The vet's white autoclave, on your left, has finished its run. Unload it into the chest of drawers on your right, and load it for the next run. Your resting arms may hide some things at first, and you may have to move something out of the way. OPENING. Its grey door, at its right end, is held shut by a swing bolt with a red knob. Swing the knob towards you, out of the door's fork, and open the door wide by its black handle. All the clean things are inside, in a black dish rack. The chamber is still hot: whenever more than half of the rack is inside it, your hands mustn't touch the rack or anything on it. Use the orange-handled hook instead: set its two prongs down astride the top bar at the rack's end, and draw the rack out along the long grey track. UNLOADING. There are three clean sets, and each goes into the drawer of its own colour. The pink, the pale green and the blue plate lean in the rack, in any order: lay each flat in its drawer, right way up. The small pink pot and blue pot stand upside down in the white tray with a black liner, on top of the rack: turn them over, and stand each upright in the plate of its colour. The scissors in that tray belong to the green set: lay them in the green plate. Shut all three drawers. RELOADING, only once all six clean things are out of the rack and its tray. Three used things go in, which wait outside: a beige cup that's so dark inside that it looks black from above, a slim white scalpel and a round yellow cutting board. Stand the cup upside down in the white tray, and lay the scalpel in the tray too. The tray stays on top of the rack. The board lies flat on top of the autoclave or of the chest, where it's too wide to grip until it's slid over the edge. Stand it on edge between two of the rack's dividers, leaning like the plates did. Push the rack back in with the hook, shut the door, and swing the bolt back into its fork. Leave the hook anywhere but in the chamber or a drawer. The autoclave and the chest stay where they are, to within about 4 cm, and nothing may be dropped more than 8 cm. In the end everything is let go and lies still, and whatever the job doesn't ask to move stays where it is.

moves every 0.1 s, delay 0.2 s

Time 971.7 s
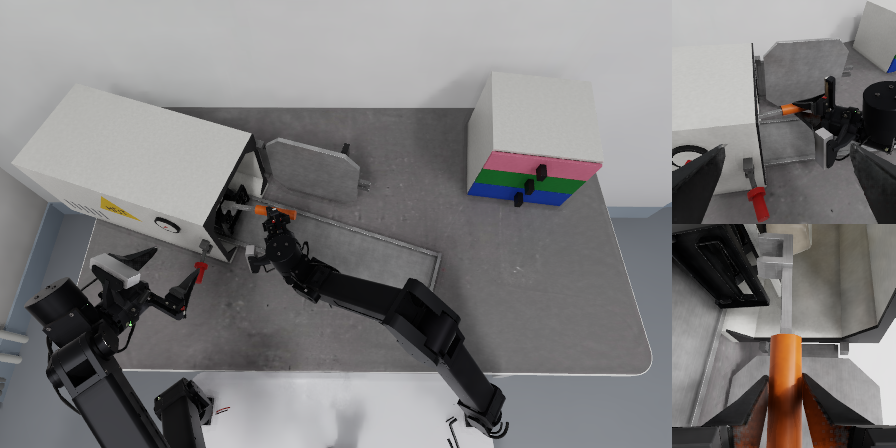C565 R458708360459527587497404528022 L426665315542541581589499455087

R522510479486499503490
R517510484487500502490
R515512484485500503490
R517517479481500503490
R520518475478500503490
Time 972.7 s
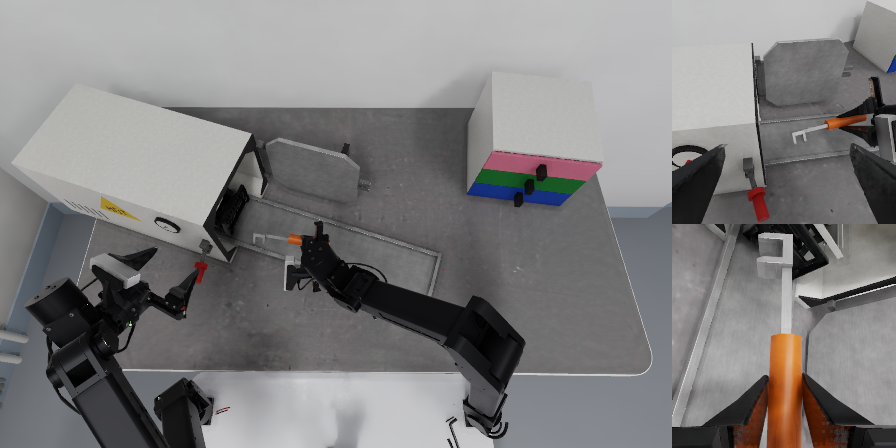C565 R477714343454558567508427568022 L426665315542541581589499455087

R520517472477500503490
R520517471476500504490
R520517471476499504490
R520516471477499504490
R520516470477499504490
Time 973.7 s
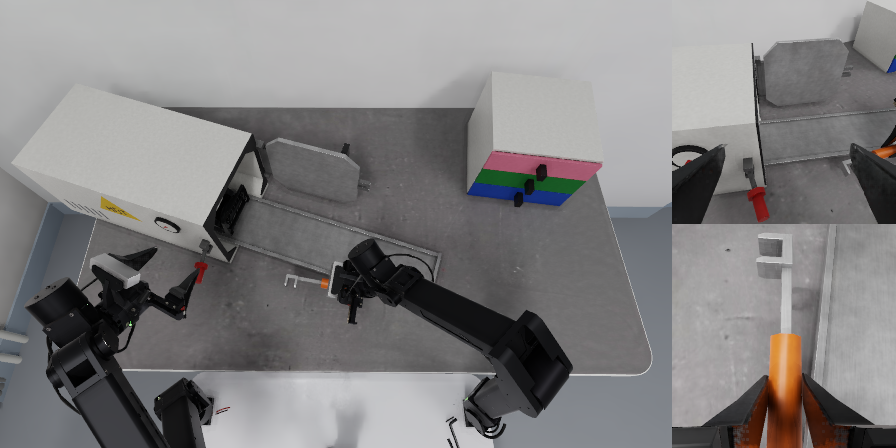C565 R496726320444581517515491598022 L426665315542541581589499455087

R502517492496498500490
R502520493497499500490
R501516495
R501513496
R500508496
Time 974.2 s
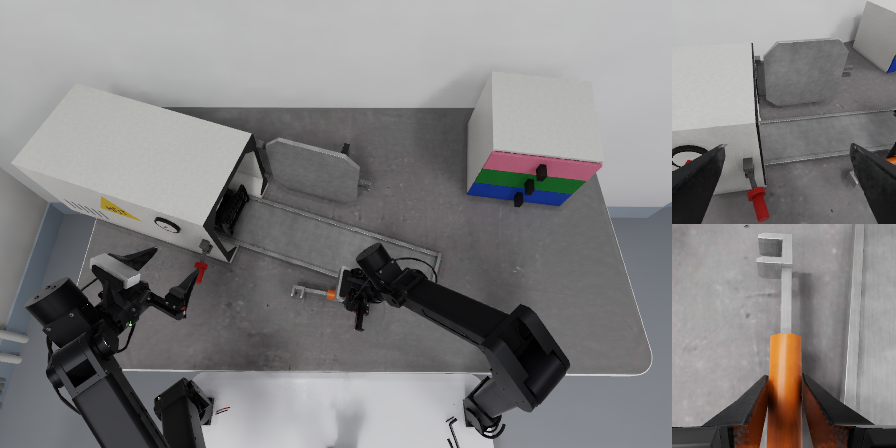C565 R498733316443582508515501599022 L426665315542541581589499455087

R500508496498498500490
R500509496498498500490
R501510495498498500490
R501510495
R501510495
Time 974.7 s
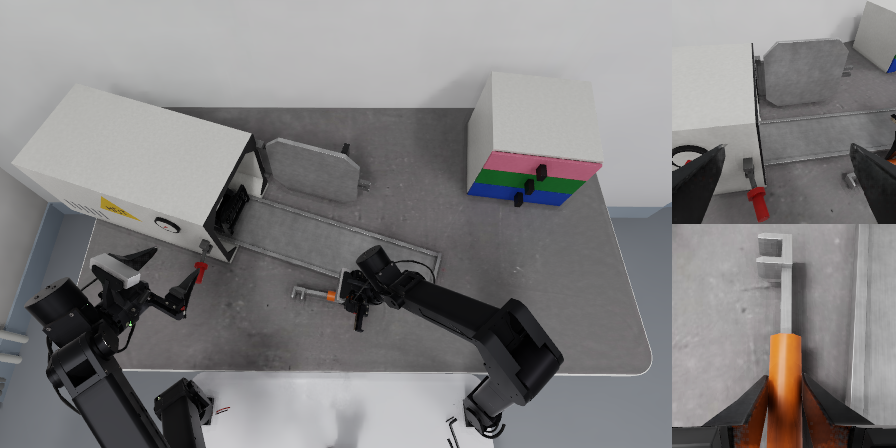C565 R498736316442581508516501599022 L426665315542541581589499455087

R501507496
R500504496
R500502496
R500502495
R500502495
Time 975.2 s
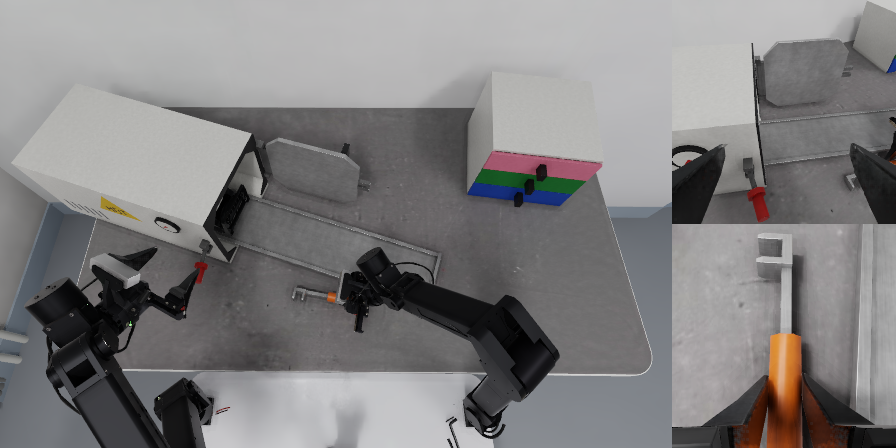C565 R498739316442581508516501599022 L426665315542541581589499455087

R501503495
R501503496
R501502496
R501502497
R501502497
R501502498
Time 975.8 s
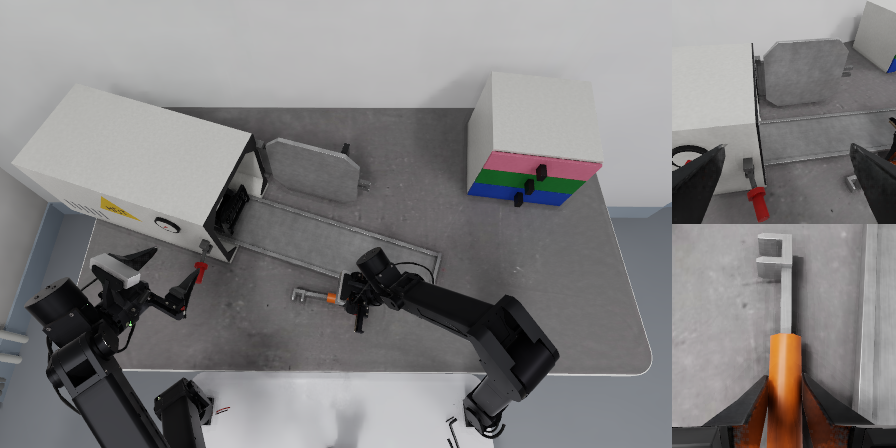C565 R498739315442581507514502599022 L426665315542541581589499455087

R501502498
R501502498
R501501499
R501501499
R501501499
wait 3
R501501500499500499523
R501501500499500499523
R500500500500500500518
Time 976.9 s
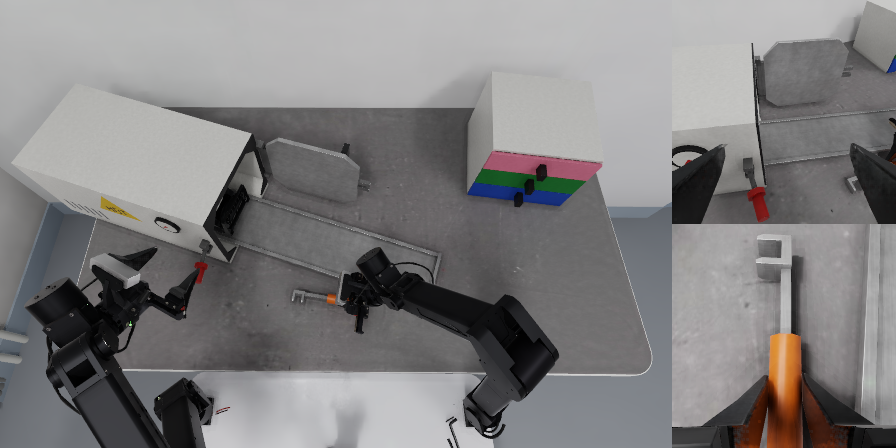C565 R498739315442581506514503599024 L426665315542541581589499455087

R497496504
R497496504
R498497503
R499497503
R504475503500501501500
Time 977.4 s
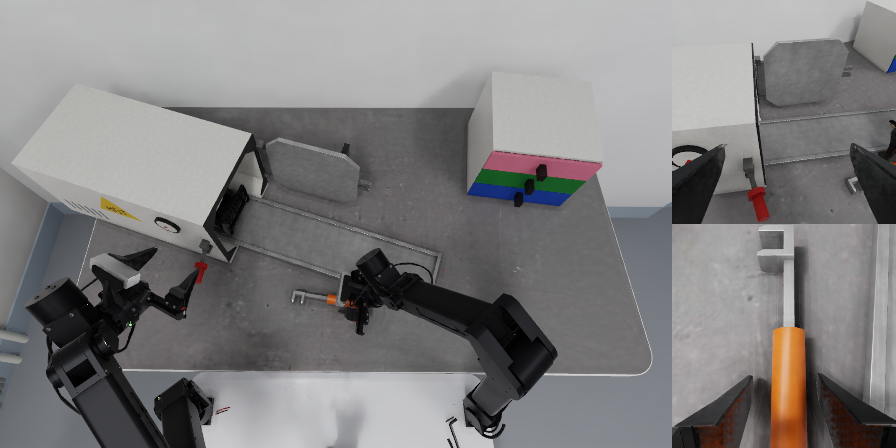C565 R499740314443582505514504599044 L426665315542541581589499455087

R510453504499501502500
R512453512493504505500
R513469517486506507500
R511480520482508509500
R509482522481508510500
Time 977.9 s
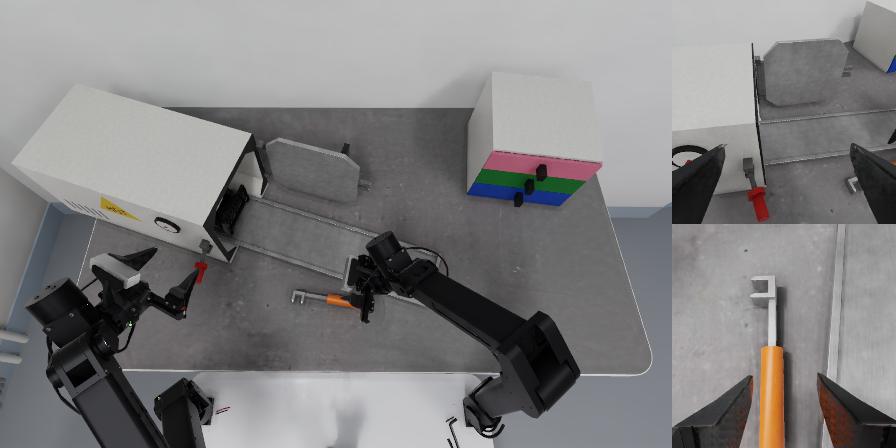C565 R501724319438578505517507598044 L426665315542541581589499455087

R507482523481508511506
R508482523481509511506
R508482523481509511505
R507481524481509511500
R507481524481508511500
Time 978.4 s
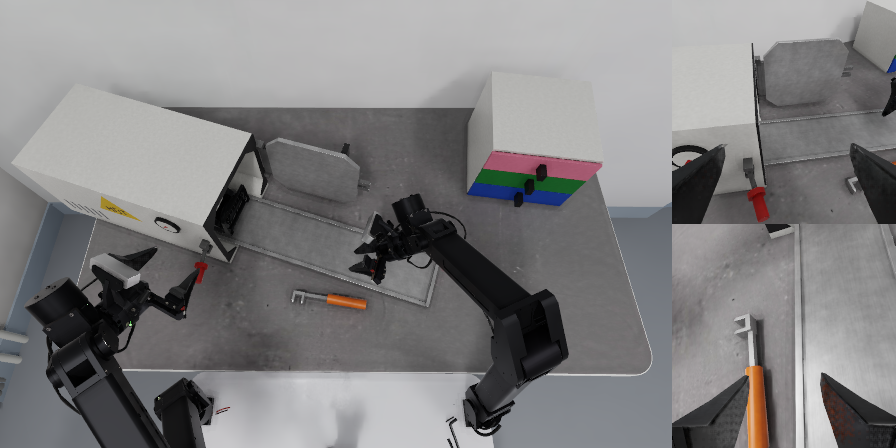C565 R506714333425566496527537589049 L426665315542541581589499455087

R507482524480508511500
R507482524480509511500
R507482524480509511500
R507481525481509512506
R508481526481509512506
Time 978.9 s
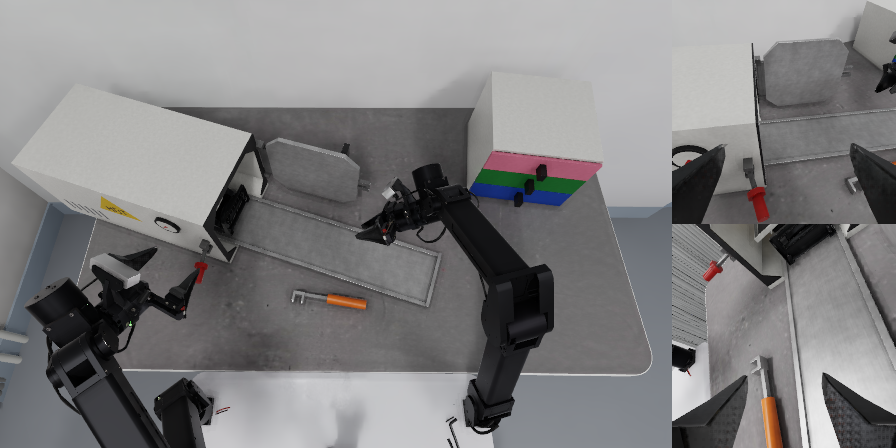C565 R509704347413549492530564571051 L426665315542541581589499455087

R508481526481509512505
R507481527481509511500
R507483528480509511500
R507484530481509512500
R505491534481509512500
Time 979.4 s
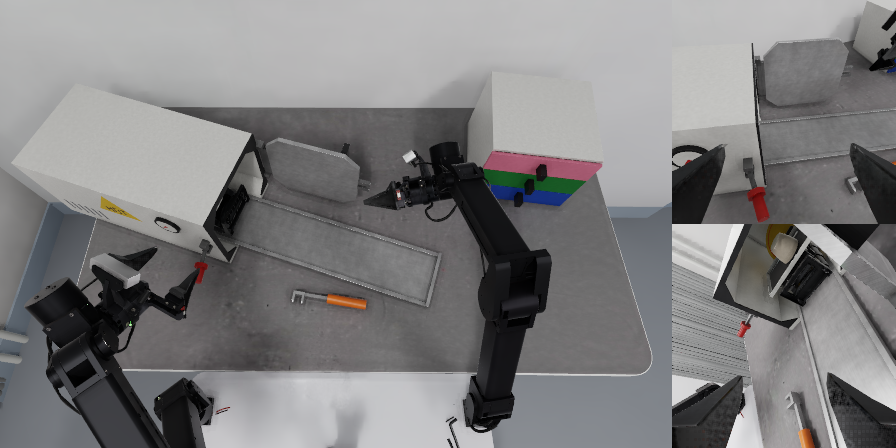C565 R513694361405530495524585546058 L426665315542541581589499455087

R503495539482509511500
R500500526488506507500
R499505526489505506506
R498508531488506507506
R498511533488506507500
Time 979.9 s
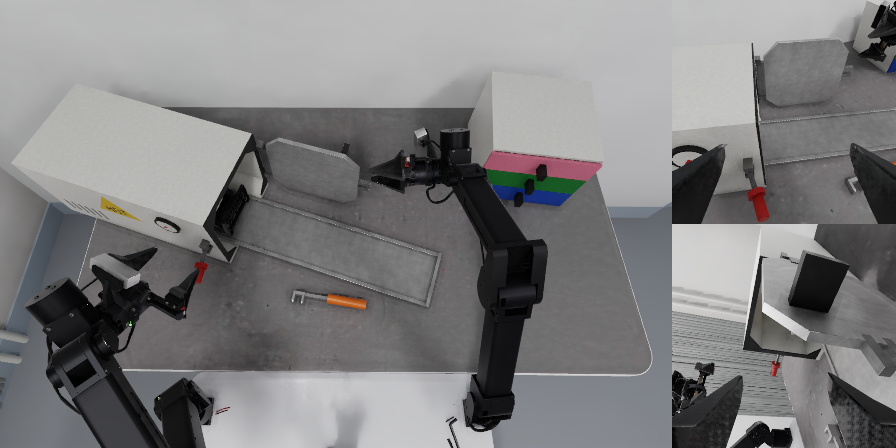C565 R514690375401514503514597521059 L426665315542541581589499455087

R498509529490506506500
R499507524492505505500
R499507520494505504500
R499507517495504503500
R500506514496504502500
